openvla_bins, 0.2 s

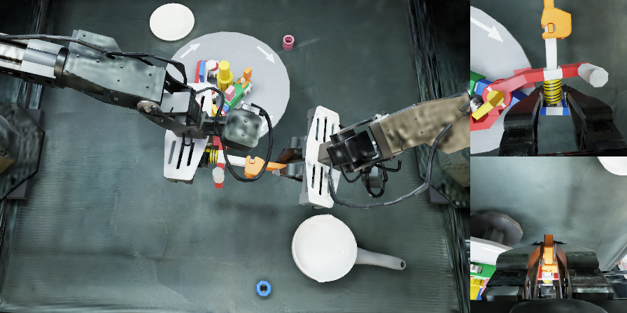R 73 19 681, -49 21 85, -15 94 -32, 10. L -49 -2 686, 25 36 90, -17 93 -32, 22. Camera 776, 0 -33 -95

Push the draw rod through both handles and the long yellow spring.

123 128 128 128 128 128 0 128 128 128 128 128 128 0
